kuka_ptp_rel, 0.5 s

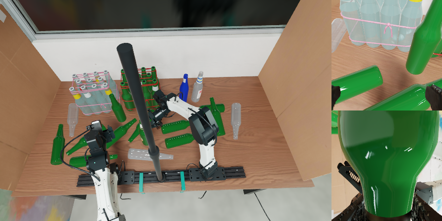R joints 35 109 84 -56 -71 100, 222 88 217, -50 80 -34, -85 -53 1, 39. L joints 16 20 26 -32 -1 -1, 215 319 211, 86 28 -43, 30 -95 -1, 90. Camera -200 -23 1008, 55 -1 -84, -4 -100 -1

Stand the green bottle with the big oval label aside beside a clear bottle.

R: PTP_REL {A1 -0.06, A2 0.45, A3 -2.31, A4 2.61, A5 0.02, A6 -0.20}
R: GRIP(0.0)
L: GRIP(91.1)
